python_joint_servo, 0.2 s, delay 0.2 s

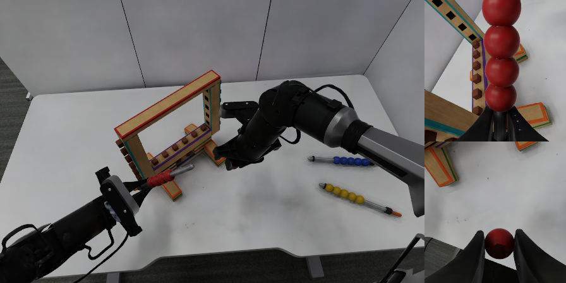R joints 37 98 -78 12 62 18, 278 -49 179, 7 30 -95, 26 -93 -27, 23. L joints -18 62 -14 50 -21 0, 241 148 166, 67 -56 -48, -73 -41 -54, 10. Camera -3 8 704, 54 -2 -84, -5 -100 -1
right.servo_j([0.648, 1.717, -1.368, 0.201, 1.090, 0.311])
right.gripper.move(0.023)
left.servo_j([-0.311, 1.085, -0.239, 0.867, -0.361, 0.001])
left.gripper.move(0.010)

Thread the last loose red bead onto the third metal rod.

right.servo_j([0.675, 1.450, -1.316, 0.491, 1.047, 0.720])
right.gripper.move(0.000)
left.gripper.move(0.000)
